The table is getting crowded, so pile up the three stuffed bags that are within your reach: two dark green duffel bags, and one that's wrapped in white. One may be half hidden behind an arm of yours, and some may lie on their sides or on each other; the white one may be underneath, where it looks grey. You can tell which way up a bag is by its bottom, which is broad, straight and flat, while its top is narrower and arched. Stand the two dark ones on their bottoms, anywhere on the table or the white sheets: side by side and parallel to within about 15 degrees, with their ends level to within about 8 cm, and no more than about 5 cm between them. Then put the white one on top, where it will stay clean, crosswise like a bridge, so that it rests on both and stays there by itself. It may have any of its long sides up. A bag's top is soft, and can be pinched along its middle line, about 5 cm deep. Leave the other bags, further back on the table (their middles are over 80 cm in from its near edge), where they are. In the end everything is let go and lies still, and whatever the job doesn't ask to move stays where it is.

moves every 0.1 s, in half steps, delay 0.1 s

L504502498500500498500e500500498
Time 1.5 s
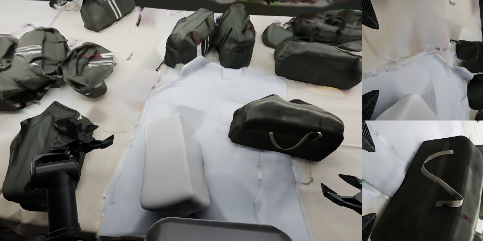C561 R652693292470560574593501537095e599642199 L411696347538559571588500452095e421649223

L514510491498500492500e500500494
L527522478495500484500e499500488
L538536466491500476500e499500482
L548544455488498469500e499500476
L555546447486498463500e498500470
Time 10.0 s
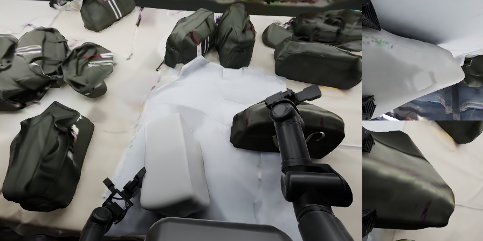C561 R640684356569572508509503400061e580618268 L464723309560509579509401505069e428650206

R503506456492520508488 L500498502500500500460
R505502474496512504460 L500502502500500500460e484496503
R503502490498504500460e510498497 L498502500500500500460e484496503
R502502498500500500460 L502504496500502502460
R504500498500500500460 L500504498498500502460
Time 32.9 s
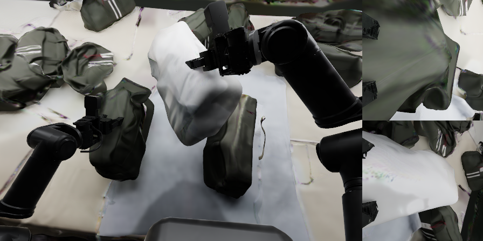C561 R512613376465569563588502547045e586580279 L426683359511570571599500484046e395627237

R572462502500490496490 L623496507500508500490
R572466496498490496490 L635492508500508498490
R570470494498490496490 L637490506500508498490
R568474490498490498490 L632492504500506500490
R567478488500492498490 L634494502500506498490
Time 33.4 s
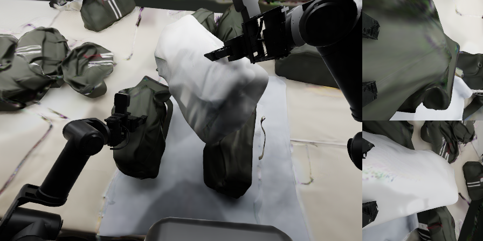C561 R527604374459570558583502556045e594571275 L456682360513570570598501481046e408636246

R565482486498492496490 L636494500498508498490
R565484484498492496490e537466474 L632500498498506500490
R563486484498492496490e536466472 L632502498498506500490e592524531
R565488486498492494490 L636506494498508498490
R557496487498490494490 L630518489496508498490
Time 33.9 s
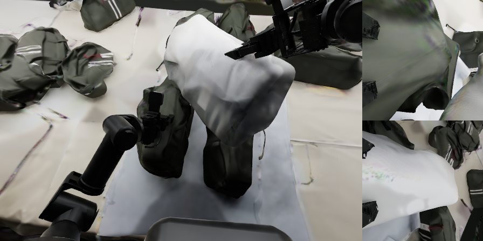C561 R541600370455573552577501564045e602565270 L487681361516570569597500477046e427642254

R545502485498488496490 L619530487496508500490
R528506492498494496490 L575540488498506500490
R516506499 L537544490
R504502500 L508538494
R502504498 L506530492e488494505
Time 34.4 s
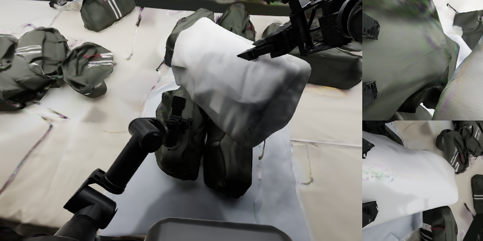C561 R546600369454574550573500568045e605562267 L502689360518571568597500474046e437644256

R504506498 L510514493e490494509
R506506500 L504506496
R504504500 L504502498
R504504500 L506502496
L506502496
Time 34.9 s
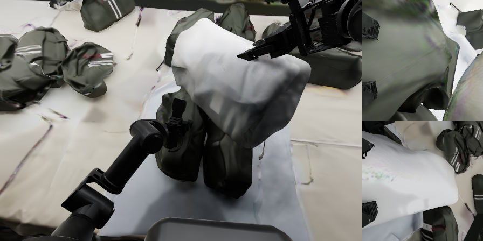C561 R546600368454574549573500568045e605562267 L503690359519571568596500474046e436643257

L506502496
L506500498
L504500498
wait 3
L502500500500500500531
L502500500500500500531
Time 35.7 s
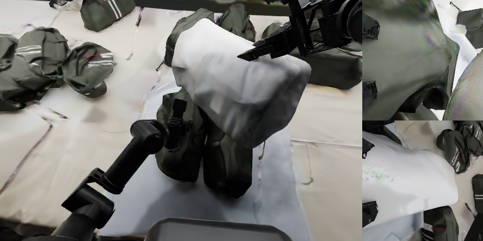C561 R547600368454574549573500568045e605562267 L503690359519571568596500473047e436643257

L500500500500500500528
L496510496498500502513
L496510494
L496508496
L498506496
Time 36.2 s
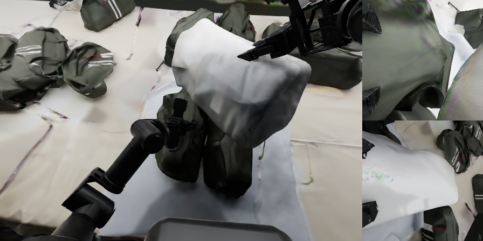C561 R547600368454574549573500568045e605562267 L504690359519571568596500473075e436643257

L500504498
L497478488498500500520
L495452480500500500520
L491416476504500498516
L484404467502500498507
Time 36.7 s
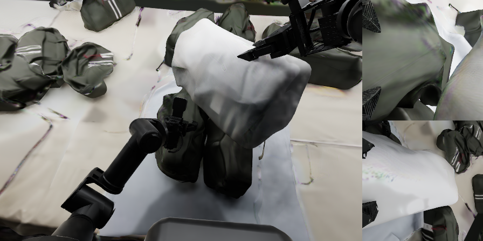C561 R547600368454574549573500568045e605562267 L502682355518572567596501473093e433643256

L448420475
L417442485506500496500e425488482
R496500496500496500490 L387472490e400482474
R491500490500490500490 L385486493
R483500483500480500490 L387496494500498502500
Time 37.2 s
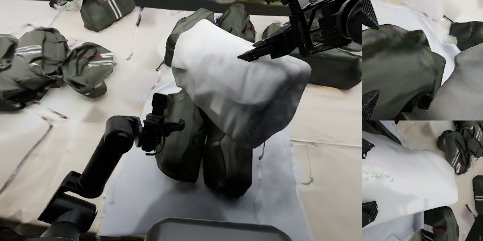C561 R546601367453574547571501570045e605562267 L483670350520570568596499472095e420640251

R479500477500474500490 L384498497
R476506473500470498490 L386500497500498504500
R474510471502468498490 L384500497498498506500
R474518469502466498490 L402498496498496504500
R474524467500466498490 L416496497498496504500
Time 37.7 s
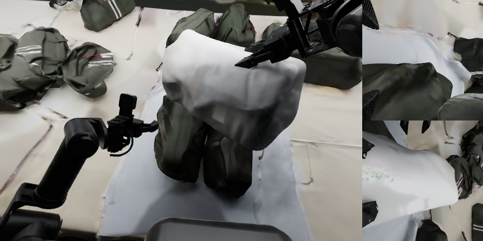C561 R539603360442574533549500587045e607562266 L455670349517572568597502474095e402633243

R478532471498470498490 L448498495
R478536473498472498490 L462496498
R485542483500482498490 L482498499
R489544489500490500490 L492496500
R494540492 L500496500
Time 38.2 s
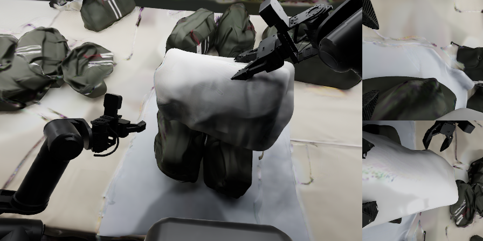C561 R535611355437575520530500595045e607565266 L447670348516572567597502474095e397629240

R500536498 L500496502
R500524500 L500496502
R498518498 L500496502
R498508498 L500496502
hold
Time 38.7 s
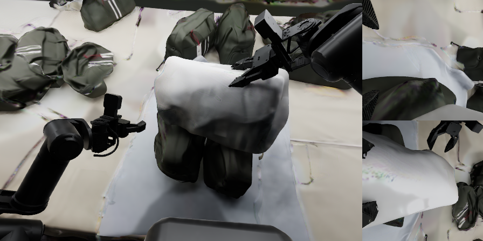C561 R535617355437575520530500595045e608568266 L447670348516572567597502475095e397629240

hold
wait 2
R498506500
R498512500
R500510500500500500532
R500508500498500498532
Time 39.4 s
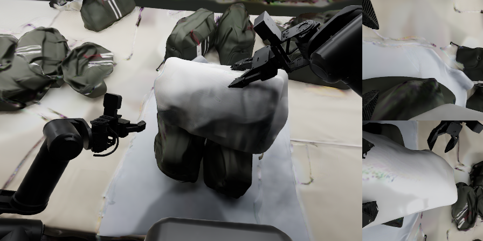C561 R535618355437575520530500596047e608568266 L447670348516572567597502475095e397629240

R502508498498500498528
R502508498500500498513
R502508498
R504508498
R502508500
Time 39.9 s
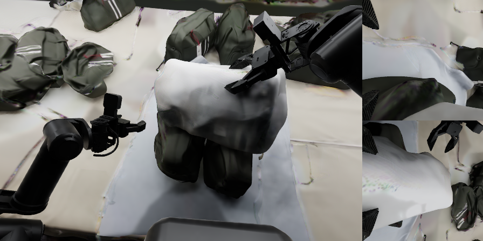C561 R535618355437575520529499596075e608568266 L447670348516572567597502475095e397629240

R502506500
R510472495498500500519
R518438493498500500519
R526400497502500500516
R532384496504502500507
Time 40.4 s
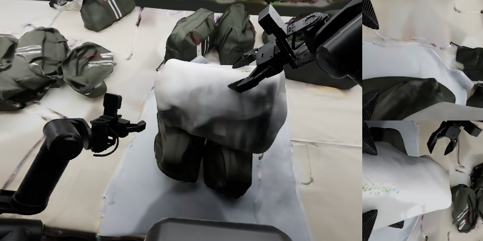C561 R538609353437576517529502596093e608564265 L447670348516572567597502475095e397629240

R530392496
R526408497
R520438499504502502500
R514458501
R508480500
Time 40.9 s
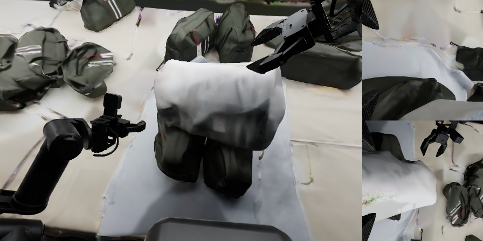C561 R543591352437575520530500595095e609556262 L447670348516572567597502475095e397629240

R504490502
R502496502
hold
hold
hold
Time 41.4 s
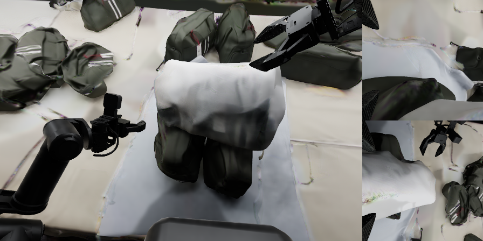C561 R544590352437575520531500595095e609555262 L447670348516572567597502475095e397629240

hold
hold
hold
hold
hold
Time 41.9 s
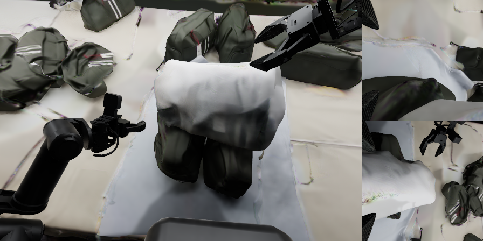C561 R544589352437575521530500595095e609555262 L447670348516572567597502475095e397629240

hold
hold
hold
hold
hold
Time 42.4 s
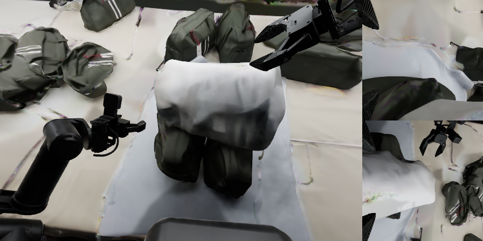C561 R544589352437575521530500595095e609555262 L447670348516572567597502475095e397629240

hold
hold
hold
hold
hold
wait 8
done
